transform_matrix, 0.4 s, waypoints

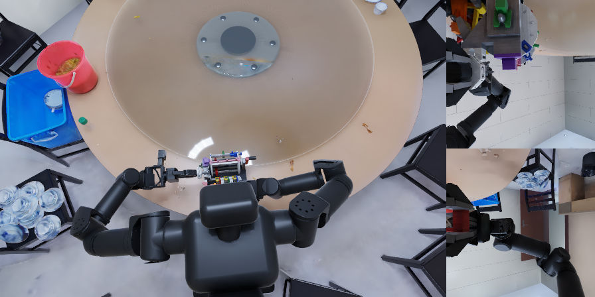R 183 70 199, 12 99 0, 1 0 100, 30. L 265 138 215, 1 -100 -1, -1 -1 100, 26. Camera 10 4 1258, 33 -1 -94, -9 -100 -2
right matrix: -0.992 0.009 0.124 0.183 0.124 -0.005 0.992 0.070 0.010 1.000 0.004 0.199; gripper: 0.030
left matrix: 1.000 -0.014 0.006 0.265 0.006 -0.006 -1.000 0.138 0.014 1.000 -0.006 0.215; gripper: 0.026

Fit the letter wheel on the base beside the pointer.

right matrix: -0.992 0.009 0.123 0.183 0.122 -0.005 0.992 0.070 0.010 1.000 0.004 0.199; gripper: 0.000
left matrix: 1.000 -0.007 0.011 0.264 0.011 -0.003 -1.000 0.135 0.007 1.000 -0.002 0.211; gripper: 0.000
